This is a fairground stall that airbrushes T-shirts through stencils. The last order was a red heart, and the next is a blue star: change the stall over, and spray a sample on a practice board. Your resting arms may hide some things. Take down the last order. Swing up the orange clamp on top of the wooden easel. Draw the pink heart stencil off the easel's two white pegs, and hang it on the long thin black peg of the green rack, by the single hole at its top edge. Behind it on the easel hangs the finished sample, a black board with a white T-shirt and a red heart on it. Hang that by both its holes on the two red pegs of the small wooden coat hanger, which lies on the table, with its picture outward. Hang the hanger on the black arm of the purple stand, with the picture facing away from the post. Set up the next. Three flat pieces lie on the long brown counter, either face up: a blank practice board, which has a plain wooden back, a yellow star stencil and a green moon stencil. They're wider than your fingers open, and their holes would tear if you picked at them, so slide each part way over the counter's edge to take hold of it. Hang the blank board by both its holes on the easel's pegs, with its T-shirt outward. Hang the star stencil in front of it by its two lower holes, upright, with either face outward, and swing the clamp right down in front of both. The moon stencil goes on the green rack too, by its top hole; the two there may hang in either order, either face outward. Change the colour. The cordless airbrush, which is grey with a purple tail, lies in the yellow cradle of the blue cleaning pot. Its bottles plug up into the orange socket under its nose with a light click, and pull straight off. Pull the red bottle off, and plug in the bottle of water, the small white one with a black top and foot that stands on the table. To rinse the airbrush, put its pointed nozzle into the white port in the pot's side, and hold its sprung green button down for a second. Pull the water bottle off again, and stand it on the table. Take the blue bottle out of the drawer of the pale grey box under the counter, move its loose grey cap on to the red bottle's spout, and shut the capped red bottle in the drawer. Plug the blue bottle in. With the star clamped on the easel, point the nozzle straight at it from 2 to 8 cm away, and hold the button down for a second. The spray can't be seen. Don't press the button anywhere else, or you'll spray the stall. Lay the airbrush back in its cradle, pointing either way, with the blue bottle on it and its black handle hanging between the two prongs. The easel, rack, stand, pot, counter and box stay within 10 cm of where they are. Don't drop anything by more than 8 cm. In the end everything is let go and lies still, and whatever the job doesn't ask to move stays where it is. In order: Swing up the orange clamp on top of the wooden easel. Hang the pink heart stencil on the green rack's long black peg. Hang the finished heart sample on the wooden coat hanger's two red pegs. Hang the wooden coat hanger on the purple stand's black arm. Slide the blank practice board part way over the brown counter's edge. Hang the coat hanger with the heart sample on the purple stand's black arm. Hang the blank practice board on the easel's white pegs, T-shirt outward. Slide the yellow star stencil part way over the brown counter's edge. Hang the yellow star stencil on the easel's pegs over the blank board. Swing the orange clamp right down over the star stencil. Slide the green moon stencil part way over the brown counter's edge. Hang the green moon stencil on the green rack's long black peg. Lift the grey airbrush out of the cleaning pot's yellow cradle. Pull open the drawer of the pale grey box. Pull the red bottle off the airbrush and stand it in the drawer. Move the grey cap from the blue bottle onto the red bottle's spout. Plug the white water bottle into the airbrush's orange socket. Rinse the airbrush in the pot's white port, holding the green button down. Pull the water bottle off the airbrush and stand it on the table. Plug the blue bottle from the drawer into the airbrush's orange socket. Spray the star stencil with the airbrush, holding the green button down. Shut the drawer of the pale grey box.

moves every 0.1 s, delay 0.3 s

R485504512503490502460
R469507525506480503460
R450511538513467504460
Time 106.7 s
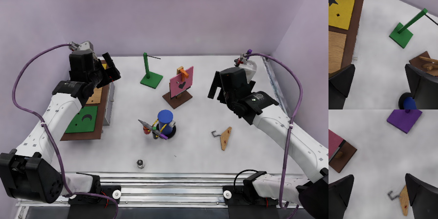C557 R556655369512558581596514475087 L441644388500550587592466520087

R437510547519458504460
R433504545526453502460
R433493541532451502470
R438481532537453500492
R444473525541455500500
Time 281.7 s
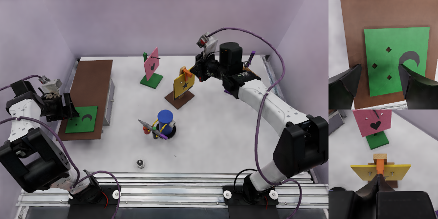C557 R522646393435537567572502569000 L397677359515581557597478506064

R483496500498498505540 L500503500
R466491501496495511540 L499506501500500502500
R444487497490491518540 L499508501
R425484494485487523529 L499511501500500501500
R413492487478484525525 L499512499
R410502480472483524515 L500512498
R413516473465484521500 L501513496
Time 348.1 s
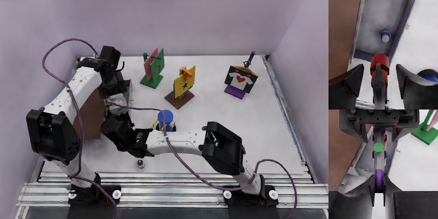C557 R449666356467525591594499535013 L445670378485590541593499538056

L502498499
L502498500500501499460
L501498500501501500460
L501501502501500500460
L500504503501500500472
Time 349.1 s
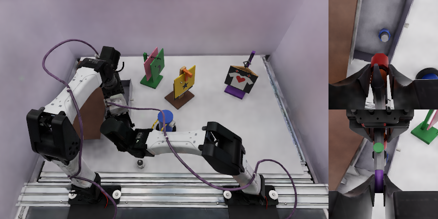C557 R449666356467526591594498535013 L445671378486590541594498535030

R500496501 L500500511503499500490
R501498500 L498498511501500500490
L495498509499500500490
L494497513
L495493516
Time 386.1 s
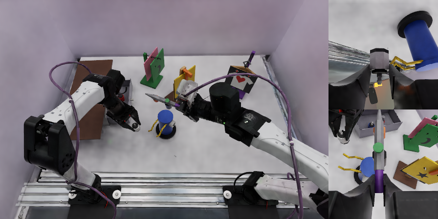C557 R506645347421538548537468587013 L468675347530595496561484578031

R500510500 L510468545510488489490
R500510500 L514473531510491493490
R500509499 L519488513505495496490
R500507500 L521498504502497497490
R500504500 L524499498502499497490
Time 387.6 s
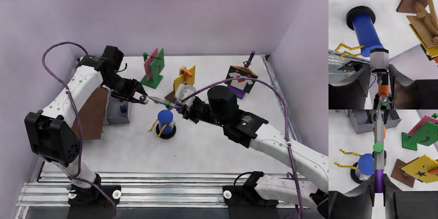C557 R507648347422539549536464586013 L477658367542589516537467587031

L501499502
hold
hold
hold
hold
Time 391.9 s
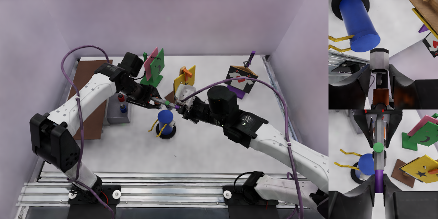C557 R507648347422539549536464586013 L492659362543588518537464586031

L500495498
L500496498
L500496498
L501496498
L501496499
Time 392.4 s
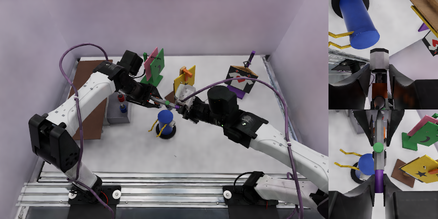C557 R507648347422539549536464586013 L491657361543588518537464586031

L501496499
L501497500
L501497500
L501497500
L501498500
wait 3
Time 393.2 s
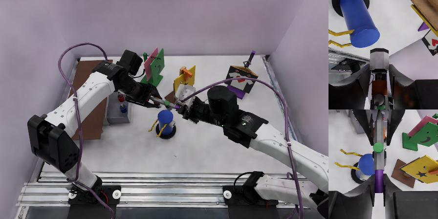C557 R506648347422539549536464586013 L491657361543588518536464586031

L500498499
L500496498500501499490
L500495497
L499494497
L500495496
L500496496
L500495496
L500494496
L500494497
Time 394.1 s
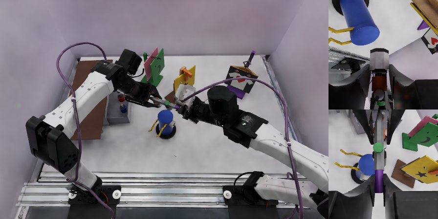C557 R506648347422539549536464586013 L491655361544588519536464586031

L500496497
L500499498
L501499498
L501499498
L501499498
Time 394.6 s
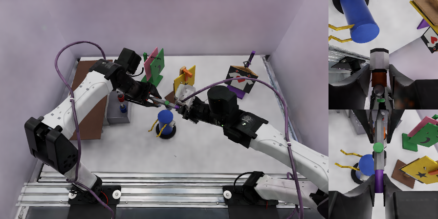C557 R506648347422538549536464586013 L491654360544588519536464586031

L501499498
hold
L501499499
hold
L501499500500500499516
L502499499500500499516
L502499499500500499516
R499498501
R497495501 L499504501
R497493501502499503490 L498505502
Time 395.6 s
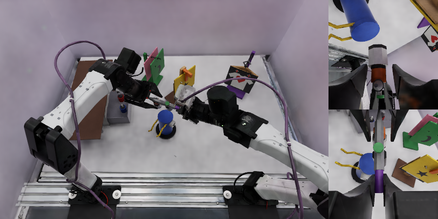C557 R507649347422540549536464586013 L491653360545588518536464586045

R497493501502499503490 L499505502
R497493501502499503490 L496502500500501502500
R497493501502499503490 L493499497500503502500
R497493501502499503490 L490494496500503502500
R498495500 L489489494500503502500
R499497500 L486482493
L484478492499501502500
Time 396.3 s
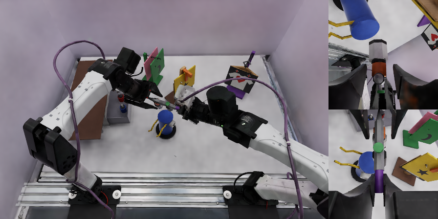C557 R507649347423540549536464586013 L491652359545588518537464586046

R515505493496504500490 L483477491501502503500
R530512486493508500490 L483477492503503505500
R548519473493511501490 L487482490511510508500
R562523465494513501490 L489485489519517510500
R565535462494514500490 L489493485526526515500
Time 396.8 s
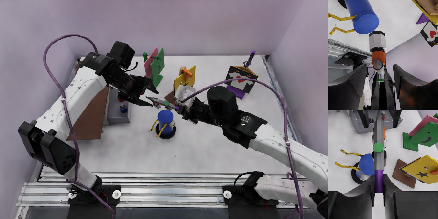C557 R507649346422539549536465586013 L487645358544588519538462584046

R563546463492514499490 L488498481530532519500
R554564468489513497490 L488511481530536524500
R549576472487513495490 L486522484529537528500
R536574479488511495490 L483531491528537532500
R527566485490509497490 L481536496527538534500
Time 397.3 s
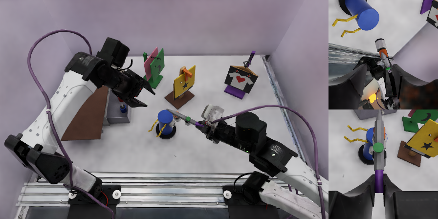C557 R526657332424534556547470583013 L485637351542586530560449562046

R515547494493507497490 L479536499526538535500
R508533500495506497490 L478534502525537535500
R501519505497504496490 L476532502523536535500
R496509509499503497490 L474530501521535535500
R491500511 L479522502517528527500
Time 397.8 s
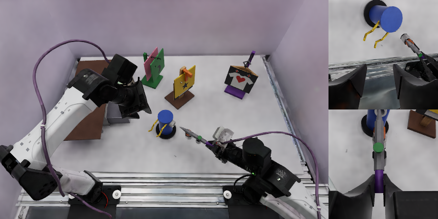C557 R536679324429539559554477581013 L480648341530588537592464513046

R489494512503502500490 L485515502513520520500
R490494511503502500490 L491507506509512512500
R491493510503502501490 L495505507507506508500
R493495509503502500490 L497505508505503505500
R494495509503502500490 L497506507504501504500
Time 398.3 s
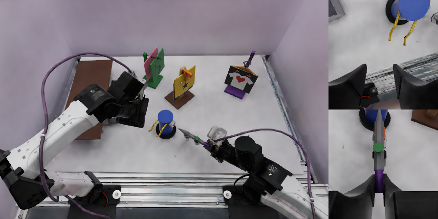C557 R534684326432544558554478581013 L474656337519588544596493473046

R495496507 L498506506503501504500
R496497506 L498505506503500503500
R498496505 L499505505502500503500
R499497504 L499503504
R501497503 L500502502
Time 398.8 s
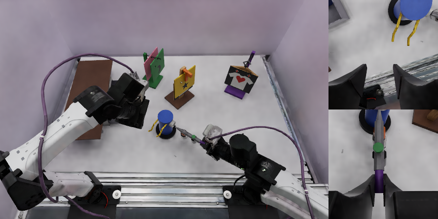C557 R531684328432544558554477581013 L473657338518587547595497469046

R501498502 L500502501
R501499502 L501502500
R501499502 L500502500
R501499502
R501499502
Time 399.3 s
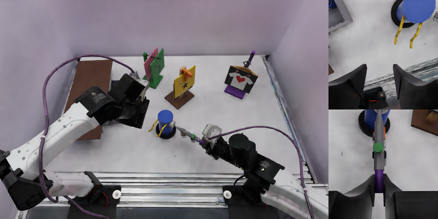C557 R531684329431543559554477581013 L473657339516586549595500469046

R501498501
R500498500
R499498500
R499497500
R500498500
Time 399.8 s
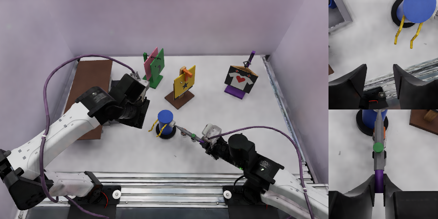C557 R531684329433544560555476580013 L473658339516586548595500469046

R500497500
R500498500
R500498500
R500498500
R500498500
R500498500
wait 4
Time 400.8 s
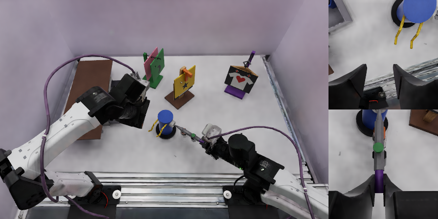C557 R531684329433543560555475580013 L473658339516586548595500469046

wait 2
R499501501
R498500502
R497500503
R496500504501500499490
R495499504
R494498504
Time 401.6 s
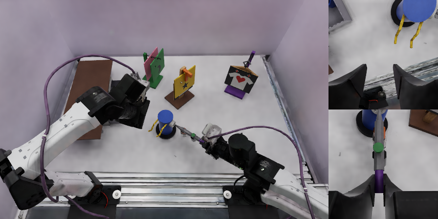C557 R531683330433544560555475580013 L473658339516586548595500469046

R494496504
R494494503503499501490
R495494502503499501490
R495494502503499501490
R495495502
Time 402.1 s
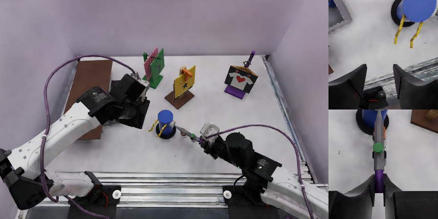C557 R530685330434546559555476580013 L473658339516586548595500469046

R496496502
R498497502
R499497502
R498498502
R497499502500500501490
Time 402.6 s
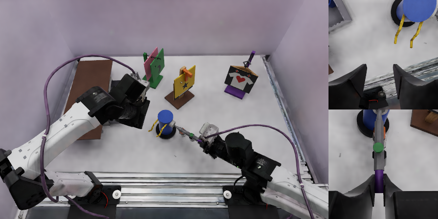C557 R529684330433545559554475580013 L473658339516586548595500469046

R496500503
R496499503
R496500502
R496500502
R497499501
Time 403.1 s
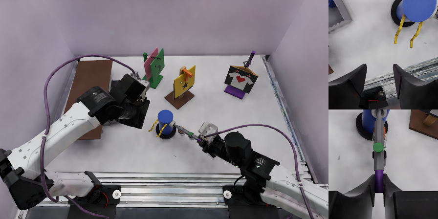C557 R528683331433544560555474580013 L473658339516586548595500469046

R498500500
hold
hold
hold
hold
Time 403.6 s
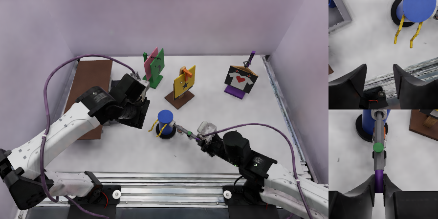C557 R527683332433543560555474580013 L473658339516586548595500469046

hold
L514500495493491494460
L529500491485482488460
L548502490478472483466
L560505488474464480500
L566509486472459481500
